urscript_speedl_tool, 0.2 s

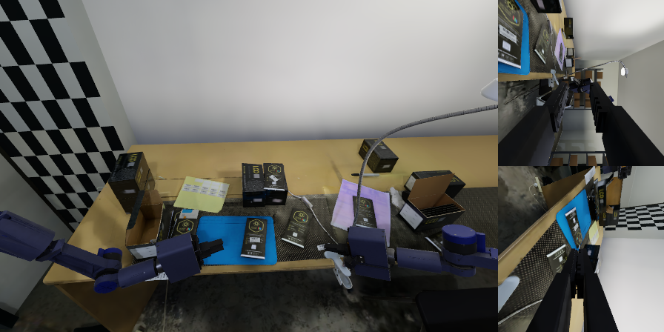R 243 597 339, -82 42 39, -34 -90 26, 1. L -84 563 324, 93 0 36, 0 -100 -1, 21. Base. Camera 744, 0 64 77, 100 -1 0

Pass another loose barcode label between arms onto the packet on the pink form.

speedl(in_tool([-0.092, -0.183, -0.389, 0.42, -0.77, 0.65]), a=5) # right
rq_move(255) # right
speedl(in_tool([0.000, 0.000, 0.000, 0.00, 0.00, 0.00]), a=5) # left
rq_move(187) # left
set_base([0.000, 0.000, 0.00])
